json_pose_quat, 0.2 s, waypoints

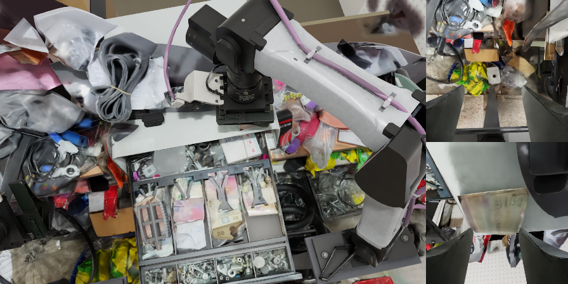R 282 -139 1323, 2 -3 -100, 98 -18 3, 54. L 174 310 1345, 74 -5 -67, -2 -100 5, 68. Camera 1 -9 1916, 37 -4 -93, -19 -98 -4
{"right": {"position": [0.282, -0.139, 1.323], "rotation": [0.017, 0.768, 0.641, 0.000], "gripper": 0.054}, "left": {"position": [0.174, 0.310, 1.345], "rotation": [0.026, 0.915, -0.001, 0.403], "gripper": 0.068}}

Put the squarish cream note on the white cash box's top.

{"right": {"position": [0.282, -0.139, 1.322], "gripper": 0.067}, "left": {"gripper": 0.069}}
